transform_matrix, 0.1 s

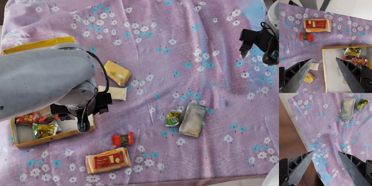R 294 -444 157, 0 0 -100, 71 71 0, 65. L 373 25 114, 4 2 -100, 24 97 3, 65. Camera 100 2 825, 34 -17 -93, -44 -90 0
right matrix: -0.707 0.708 -0.003 0.294 0.708 0.707 0.000 -0.444 0.002 -0.002 -1.000 0.157; gripper: 0.065
left matrix: -0.970 0.238 0.038 0.373 0.239 0.971 0.022 0.025 -0.031 0.031 -0.999 0.114; gripper: 0.065

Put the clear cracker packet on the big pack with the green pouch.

right matrix: -0.706 0.708 -0.003 0.294 0.708 0.706 -0.001 -0.444 0.002 -0.003 -1.000 0.158
left matrix: -0.974 0.219 0.064 0.401 0.222 0.975 0.028 0.046 -0.056 0.041 -0.998 0.119; gripper: 0.066
